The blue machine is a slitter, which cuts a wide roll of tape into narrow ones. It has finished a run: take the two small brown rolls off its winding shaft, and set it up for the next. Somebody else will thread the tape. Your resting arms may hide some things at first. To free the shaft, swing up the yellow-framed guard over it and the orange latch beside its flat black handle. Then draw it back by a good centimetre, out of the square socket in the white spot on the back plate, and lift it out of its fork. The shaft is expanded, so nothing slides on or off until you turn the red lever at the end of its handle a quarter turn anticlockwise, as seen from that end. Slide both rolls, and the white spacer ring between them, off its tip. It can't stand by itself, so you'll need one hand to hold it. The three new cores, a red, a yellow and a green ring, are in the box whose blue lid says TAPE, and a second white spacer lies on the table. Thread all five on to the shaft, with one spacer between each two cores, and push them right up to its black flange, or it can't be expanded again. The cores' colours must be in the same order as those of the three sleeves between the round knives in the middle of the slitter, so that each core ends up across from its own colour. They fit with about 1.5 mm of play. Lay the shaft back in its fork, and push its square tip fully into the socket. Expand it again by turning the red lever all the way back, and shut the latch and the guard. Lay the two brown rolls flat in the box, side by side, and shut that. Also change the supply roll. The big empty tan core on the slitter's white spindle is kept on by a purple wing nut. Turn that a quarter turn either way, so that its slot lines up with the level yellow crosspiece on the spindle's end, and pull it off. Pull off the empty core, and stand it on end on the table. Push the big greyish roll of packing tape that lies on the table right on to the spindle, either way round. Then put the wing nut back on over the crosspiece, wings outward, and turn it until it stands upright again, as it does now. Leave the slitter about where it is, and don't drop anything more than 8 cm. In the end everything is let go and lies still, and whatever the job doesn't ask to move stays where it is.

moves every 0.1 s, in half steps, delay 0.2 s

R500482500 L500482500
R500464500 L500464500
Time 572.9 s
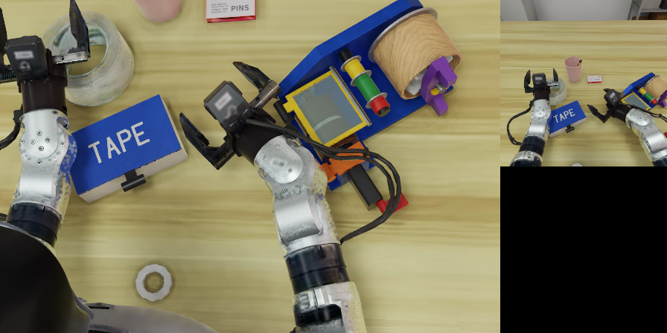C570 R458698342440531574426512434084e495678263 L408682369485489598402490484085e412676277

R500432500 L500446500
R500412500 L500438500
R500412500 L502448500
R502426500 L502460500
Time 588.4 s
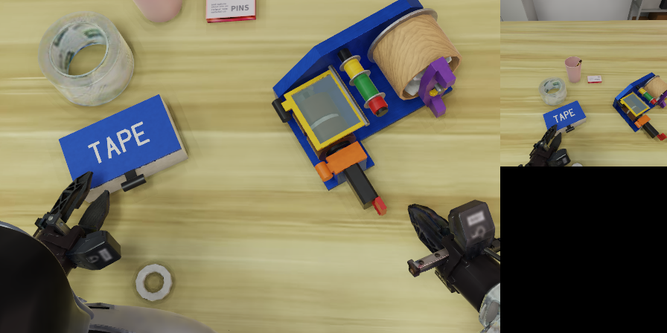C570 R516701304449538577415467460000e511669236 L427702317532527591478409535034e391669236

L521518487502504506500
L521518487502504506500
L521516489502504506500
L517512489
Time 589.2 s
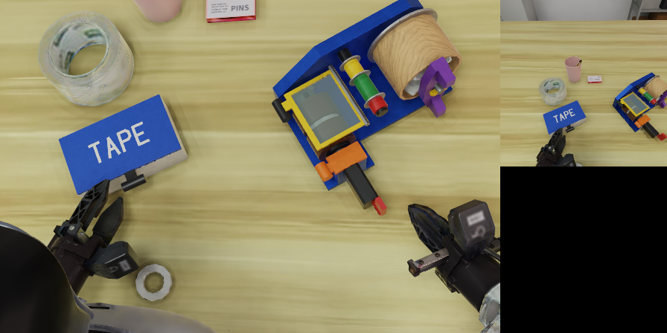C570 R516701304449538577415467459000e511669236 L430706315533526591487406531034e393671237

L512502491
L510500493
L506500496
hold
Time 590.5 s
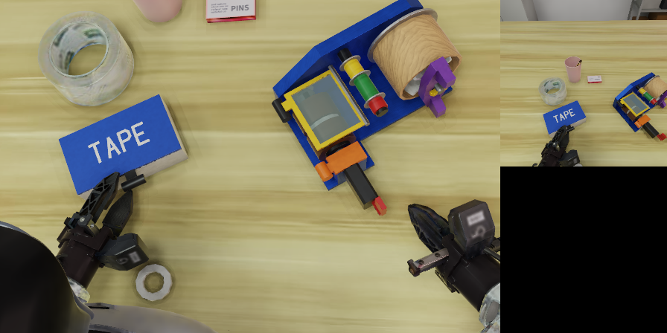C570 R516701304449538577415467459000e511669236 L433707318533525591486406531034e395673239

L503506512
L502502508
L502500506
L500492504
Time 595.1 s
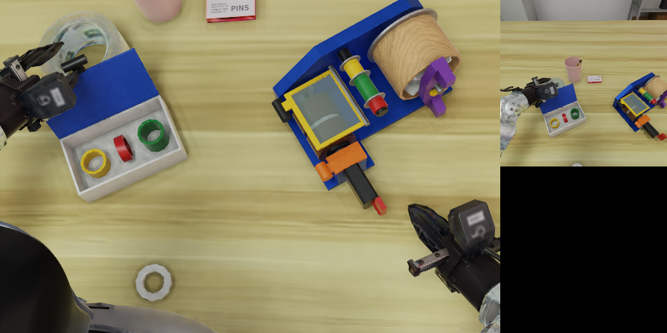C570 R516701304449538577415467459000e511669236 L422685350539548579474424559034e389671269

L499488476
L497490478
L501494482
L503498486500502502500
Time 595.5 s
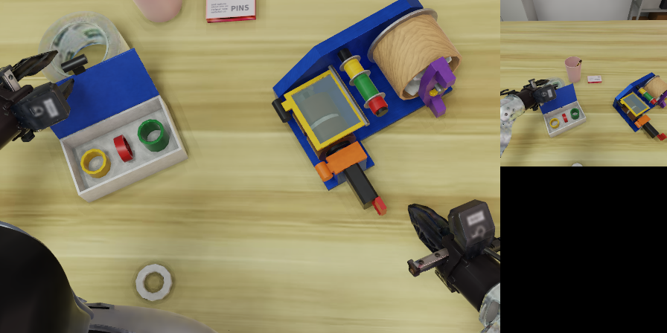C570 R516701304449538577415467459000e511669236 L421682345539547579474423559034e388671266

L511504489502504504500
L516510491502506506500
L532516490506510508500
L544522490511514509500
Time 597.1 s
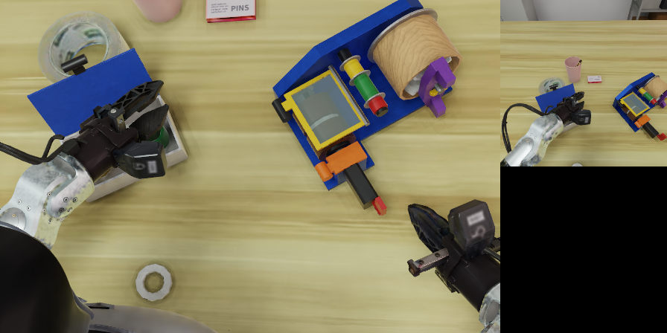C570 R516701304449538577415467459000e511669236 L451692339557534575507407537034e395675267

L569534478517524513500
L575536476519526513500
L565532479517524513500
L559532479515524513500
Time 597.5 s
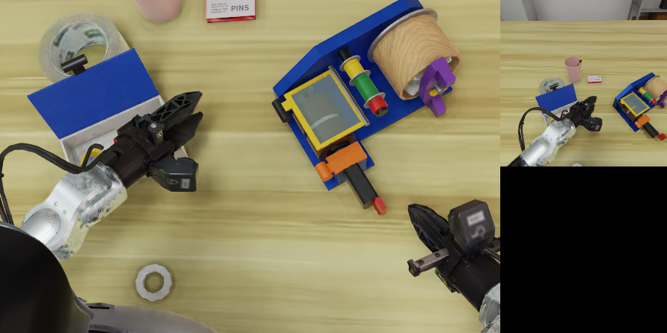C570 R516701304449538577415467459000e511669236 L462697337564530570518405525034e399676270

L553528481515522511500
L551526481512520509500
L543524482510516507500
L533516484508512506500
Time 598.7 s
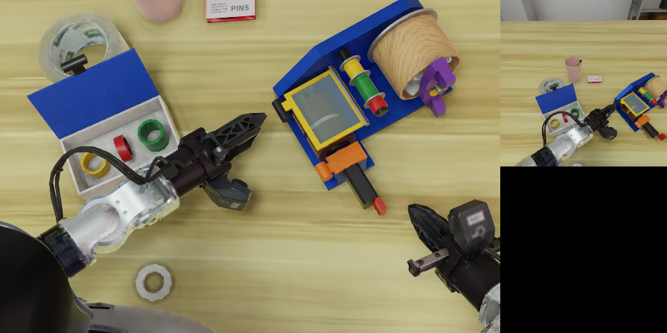C570 R516701304449538577415467459000e511669236 L477706334575527560532405503034e408676276

L513500489
L513500489
L514498491
L514498491
L510500493
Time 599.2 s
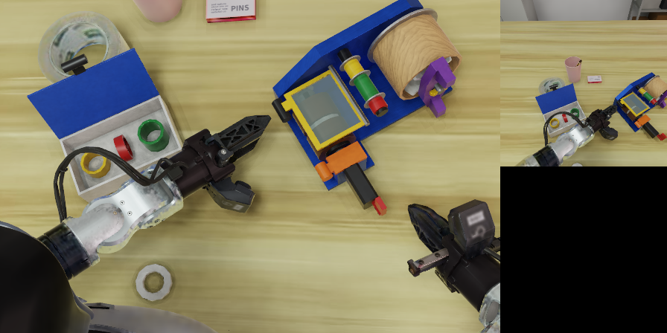C570 R516701304449538577415467459000e511669236 L479706333576527559533406501034e409676277

L506500496
hold
hold
hold
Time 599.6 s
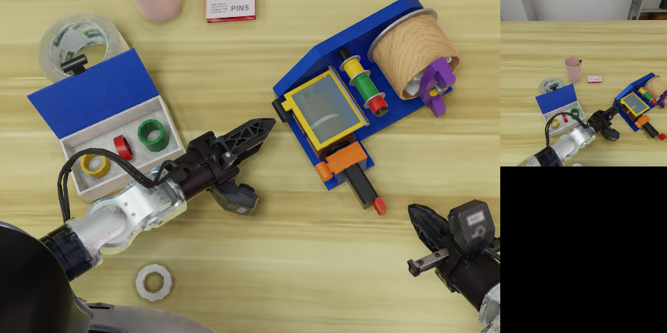C570 R516701304449538577415467459000e511669236 L480706332576527559533406500034e410676277

L500500500500500500466
L500500500500500500466
L500500498500500500481
hold
hold
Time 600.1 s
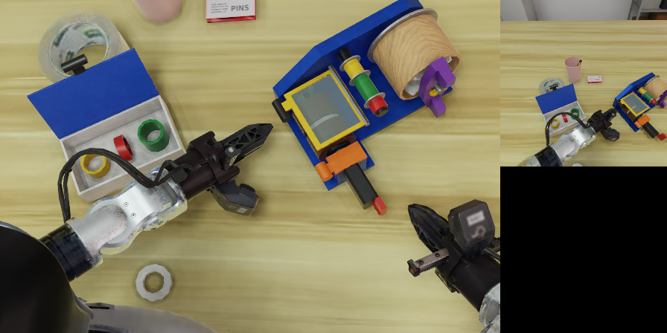C570 R516701304449538577415467459000e511669236 L480706332576527559533406500000e410676277

hold
L506504506
L515506511
L517508515498502502500
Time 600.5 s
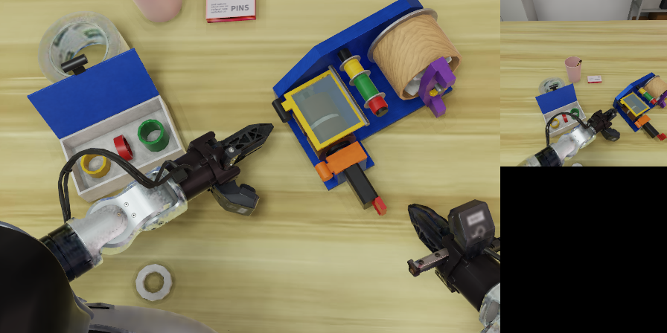C570 R516701304449538577415467459000e511669236 L480706332577527558533406500000e410676277

L517508513
L515508511
L512508509
L506500508
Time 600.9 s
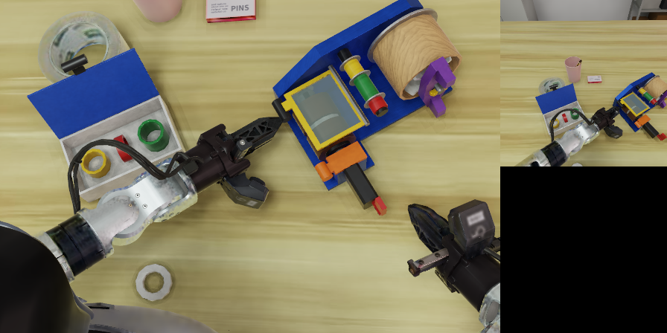C570 R516701304449538577415467459000e511669236 L484707334577528558534406499000e413675279

L504494504
L502482502500500498500
L500474504500500496500
L498466504500502494500
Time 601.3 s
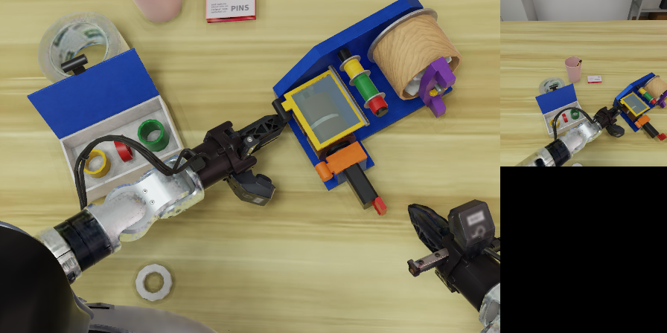C570 R516701304449538577415467459000e511669236 L485707335577528557535406499000e415675280

L500456502501502490500
L506444506501502488500
L511438509501504486500
L519436513501506486500
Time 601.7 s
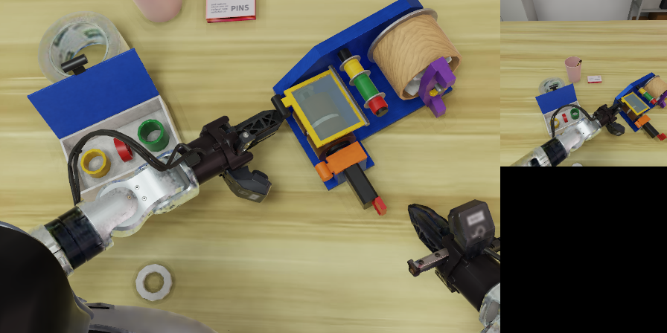C570 R516701304449538577415467459000e511669236 L485702335578527556534406498000e413675281

L527432517503506486500
L531442520501504486500
L535450520501504486500
L533462520499504490500
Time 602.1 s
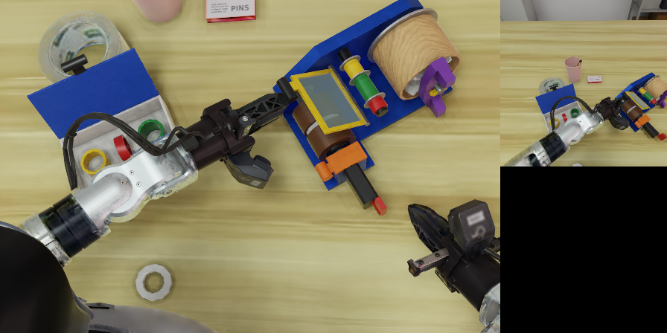C570 R516701304449538577415467459000e511669236 L488693337582521554528404495000e413673283

L529470521499502490500
L525476519499502490500
L523482519500500492500
L517486515500500494500
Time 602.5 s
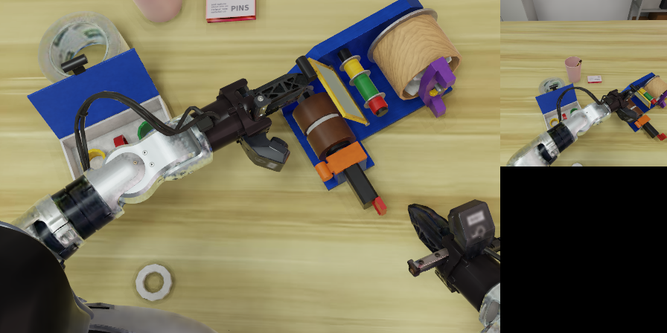C570 R516701304449538577415467459000e511669236 L494687339584517552524403494000e418671287

L515488513500500494500
L515488513500500492500
L515486513500500492500
L515488513500500492500
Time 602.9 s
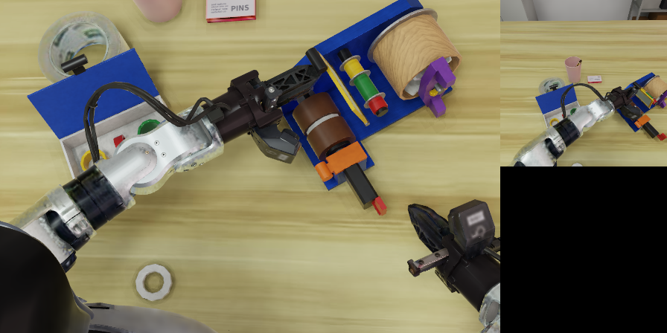C570 R516701304449538577415467459000e511669236 L497686341585516551522403493000e421669289

L515488513500500494500
L511488511
L504490508
L500490506
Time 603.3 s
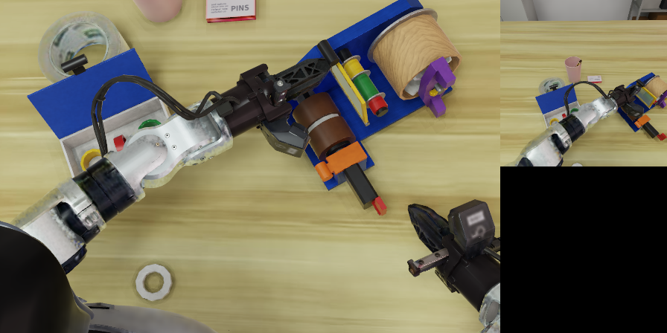C570 R516701304449538577415467459000e511669236 L500685342585514550520402492000e424667290

L500490506
L502488506
L502488506
L500490506
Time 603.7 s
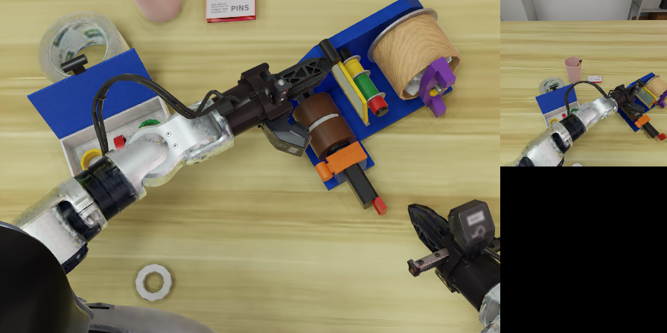C570 R516701304449538577415467459000e511669236 L500685343585514550520402493000e425667290

L500490506
L502490504
L502492502
L502494502
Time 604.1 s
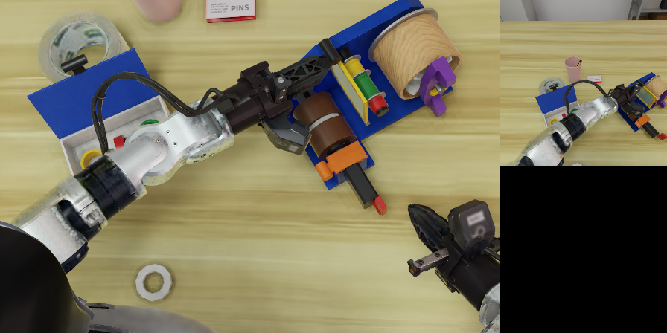C570 R516701304449538577415468459000e511669236 L500685343585514551519402494000e425666290

L502494500
L502496500
L502496500
L502496498
hold
L502496498
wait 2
L490500493
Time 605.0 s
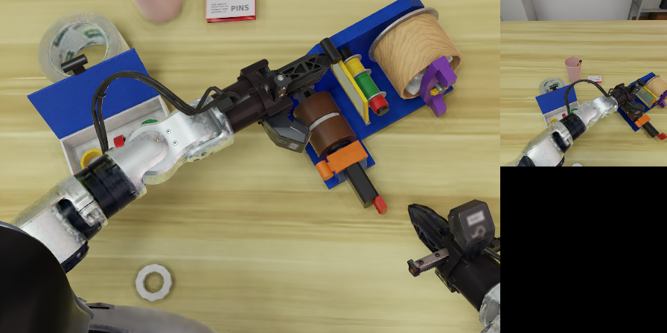C570 R516701304449538577415468459000e511669236 L500685344585514551520402494000e424667290

L479502487
L473504481
L469510480
L467522482496500506500
L467528484496500508500
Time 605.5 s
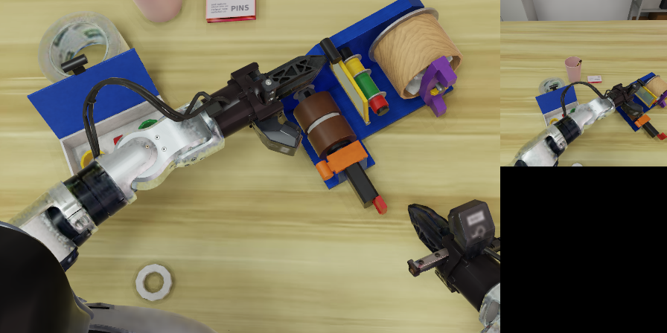C570 R516701304449538577415468459000e511669236 L498682342586509551515402491000e421668289

L475536481497502512500
L479544479497506516500
L480558467497510522500
L478570459497512528500
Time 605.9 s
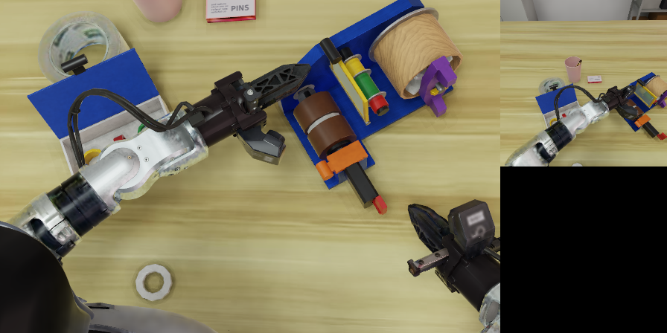C570 R516701304449538577415468459000e511669236 L494682339586508550515401491000e416671287

L475582449498516532500
L473588443498518536500
L477576451498516530500
L477578449498514532500
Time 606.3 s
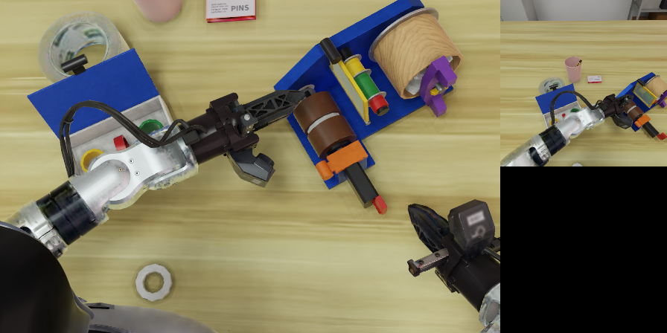C570 R516701304449538577415468459000e511669236 L491689333588517544524404488000e412672285

L477582449498514534500
L477582447498516534500
L480566463497510526500
L486560467495508522500
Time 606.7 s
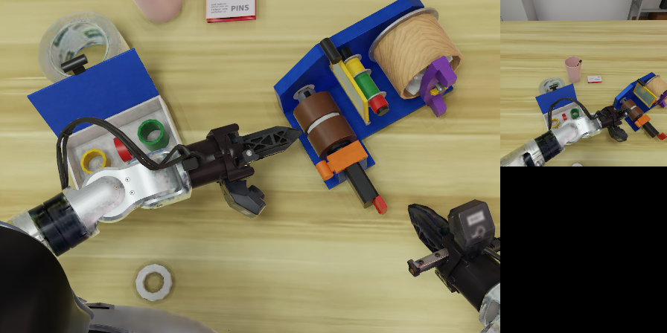C570 R516701304449538577415468459000e511669236 L489698325589528536535408484000e409672284

L488558469495506522500
L490556468495506522500
L491554472497506522500
L491550476497504520500
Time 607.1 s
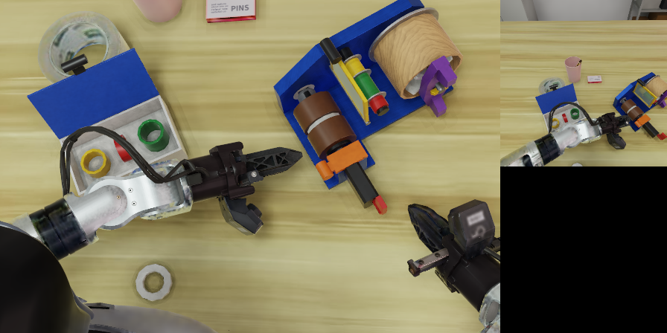C570 R516701304449538577415468459000e511669236 L489703320589535531542411481000e409673283

L489548479497504518500
L487546481495502516500
L487546481495502516500
L487544481497502518500
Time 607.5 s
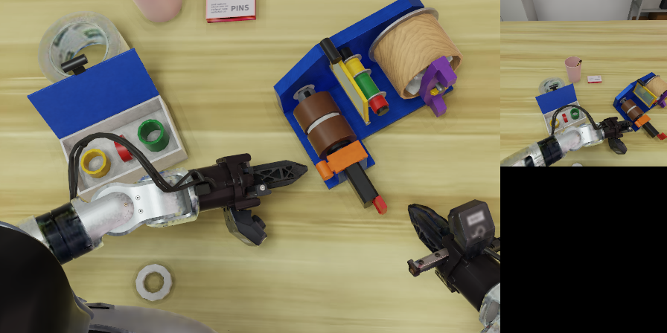C570 R516701304449538577415468459000e511669236 L490706317588539528545413479000e410673283

L485542483497502516500
L483538487497500514500
L486534491495500512500
L484532491495498510500
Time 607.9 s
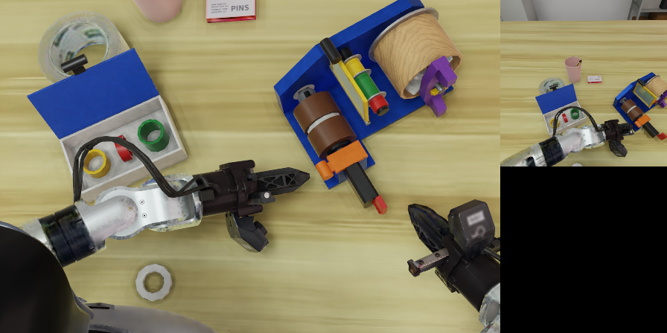C570 R516701304449538577415468459000e511669236 L491708315587541527547415478000e410673283

L484532493495498510500
L484530493497498510500
L486524497499500510500
L490516497498500506500
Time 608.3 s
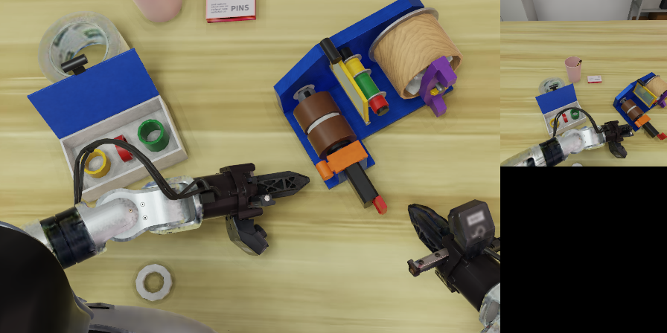C570 R516701304449538577415468459000e511669236 L490710315586543526549415479000e410673282

L494510498
L498504498
hold
hold
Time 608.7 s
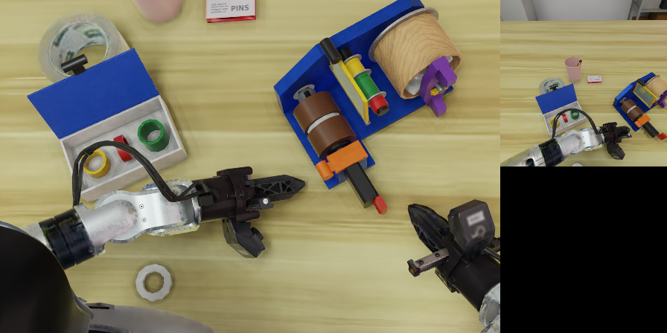C570 R516701304449538577415468459000e511669236 L489712314585546526551417480000e410673282

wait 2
L510502503
L522506509
L527510515
L525510515
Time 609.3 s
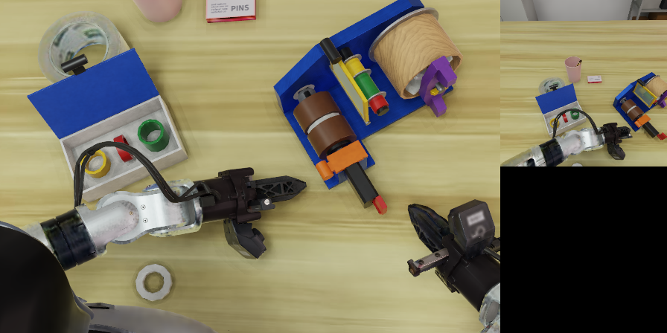C570 R516701304449538577415468459000e511669236 L491713314585546526551417480000e412673282

L519510513
L517506511
L515502511
L512500509
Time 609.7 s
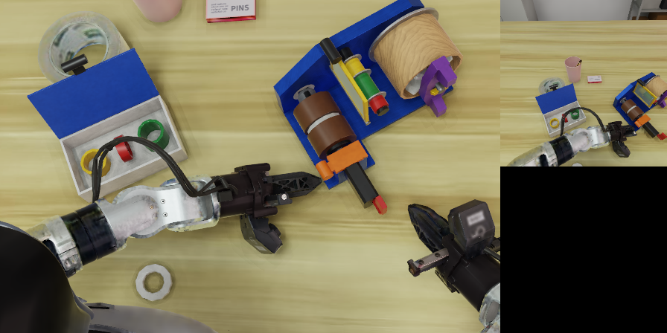C570 R516701304449538577415468459000e511669236 L494714316585546526551417480000e416673283

L508492508
L504482506
L504470504504502498500
L502462504508504496500
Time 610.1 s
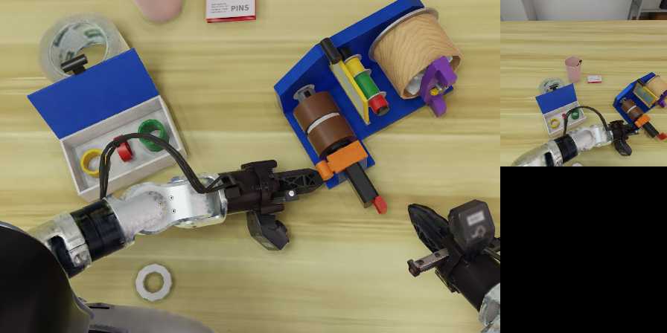C570 R516701304449538577415468459000e511669236 L496715317585547526552417480000e418672284

L506454506510504493500
L510446507512506493500
L523440513514508491500
L533436518515510489500
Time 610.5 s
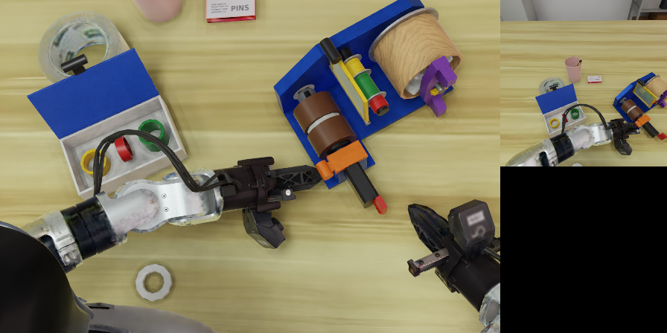C570 R516701304449538577415468459000e511669236 L495710316585546526552418475000e416672285

L541442522517508487500
L543452522517510489500
L539468524516508491500
L531480522514506493500
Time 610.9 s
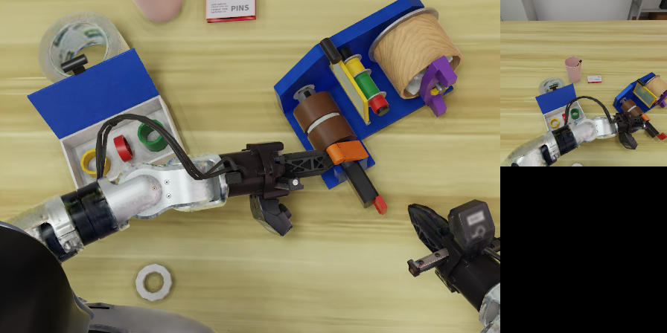C570 R516701304449538577415468459000e511669236 L501701319589539524545418464000e419669288

L523488519512504493500
L517492515508502496500
L515494513508502496500
L515496513508502496500
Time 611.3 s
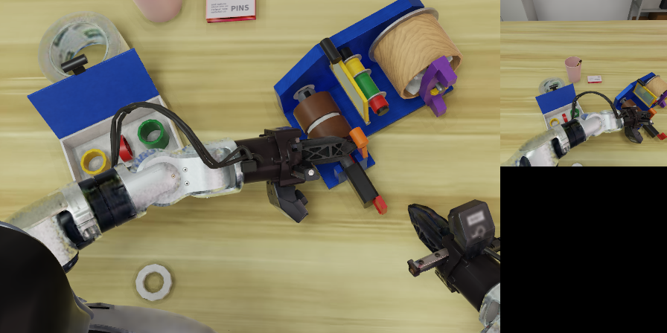C570 R516701304449538577415468459000e511669236 L506699321591535523541419458000e423667290

L517496513510504497500
L517498515510504497500
L513498513508502498500
L509496510
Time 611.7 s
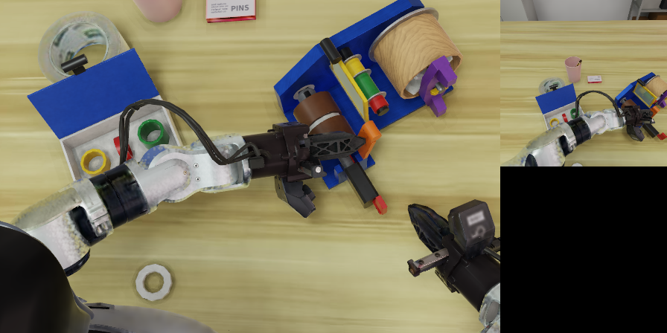C570 R516701304449538577415468459000e511669236 L508699323592532522539420454000e427666290

L504494508
L502494506
L502494506
L502494506
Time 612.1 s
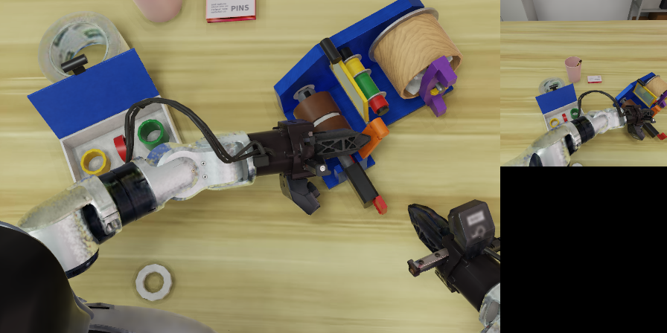C570 R516701304449538577415468459000e511669236 L509699323593531522538421452000e429665291

L502494506
L502494504
L502496502
hold
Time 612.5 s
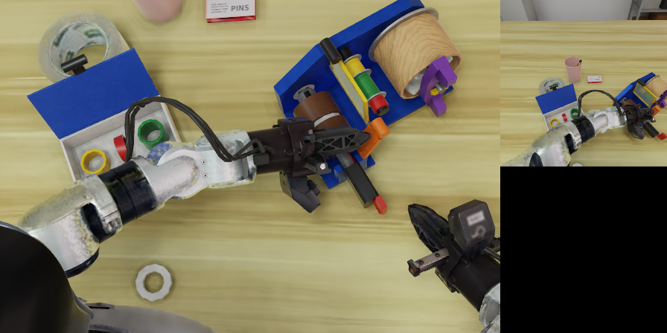C570 R516701304449538577415468459000e511669236 L509699324593531522538421452000e429664291

hold
hold
R498486506496496494534 L492492496
R497472510489492489534 L484484493
R487466519483490479524 L481478487
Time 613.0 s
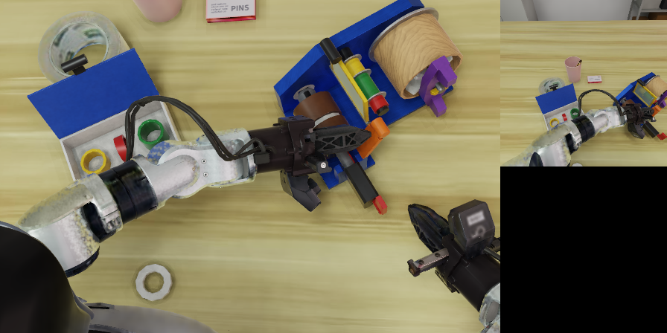C570 R516701304449539577414468459005e512669236 L509698324592531523538421451000e429664291

R477466525479490475505 L481476485
R469478528476490471500 L481474489
R465490526474492469500 L482476491
R463502522474494467500 L482484495
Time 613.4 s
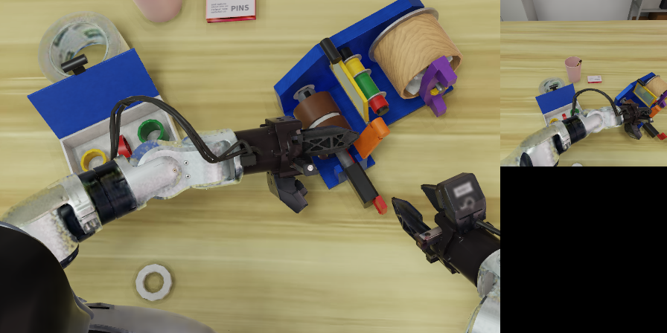C570 R514696308451553569413475457033e516666237 L505696323592532523539423450000e423666291

R465510520474494465500 L476492499494500496500
R469522514476494465500 L466498504494498498500
R472532507476496463500 L456500504494498498500
R478544497476496465500 L440502507494498498500
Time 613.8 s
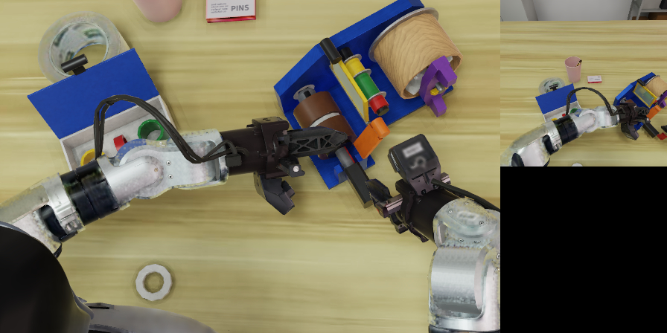C570 R508695312459571558412486455033e520664243 L502694322592531522538422450000e417666292

R482548493476498465500 L428504508494498498500
R492538492483500475500 L446500505494498496500
R498520496491500484500 L446496503494498496500
R502506500498500494500 L434498507494498498500
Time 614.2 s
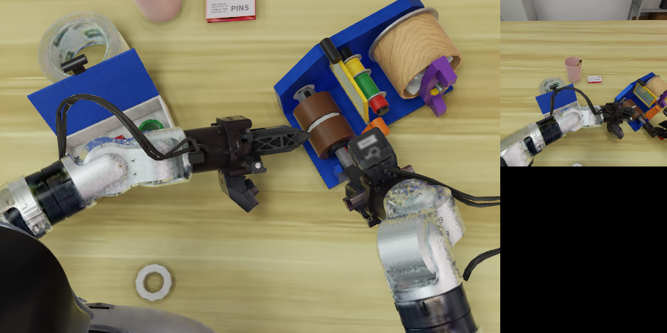C570 R503702312473585546411497454033e520664250 L491696324592534522540422452000e409666291

R502498506 L424502510494496500500
R502496508 L426500506494496498500
R502496508 L424498506494496498500
R502496508 L424498506494496500500
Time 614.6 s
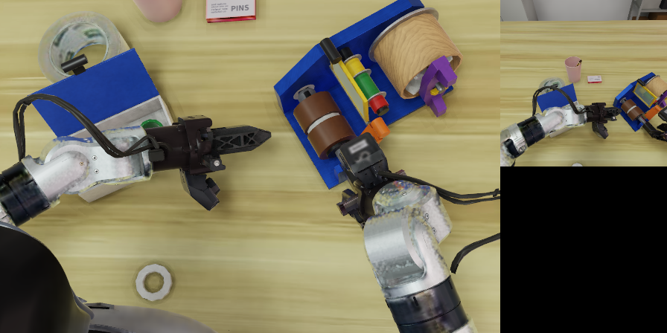C570 R503705310476587543411498454033e520665252 L479697325591535522542422454000e400665289

R502496506 L422496506494496500500
R500498504 L422498504494494500500
L426498506496494500500
L450494505496494498500
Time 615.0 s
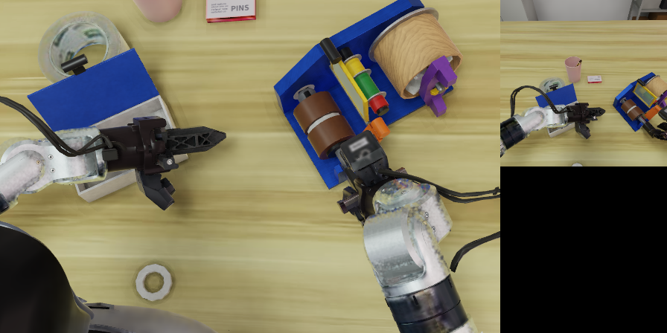C570 R503704311477587544411499454033e520665252 L465698326590538523544422457000e392662287

L456494504498494498500
L458496504496494498500
L456498504498494500500
Re508492500 L464496506
